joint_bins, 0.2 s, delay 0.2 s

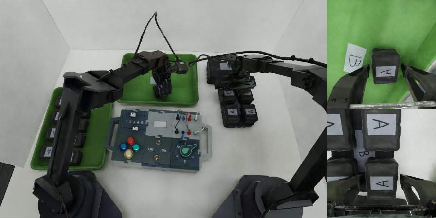R joints 5 26 16 -3 48 6, 404 -255 60, -1 0 -100, -2 100 0, 66. L joints -31 47 -18 0 61 39, 448 30 33, -1 0 -100, -94 -33 1, 66. Camera -3 0 746, 44 3 -90, 1 -100 -2

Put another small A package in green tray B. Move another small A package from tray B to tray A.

128 128 128 128 128 128 255 128 128 128 128 128 128 255
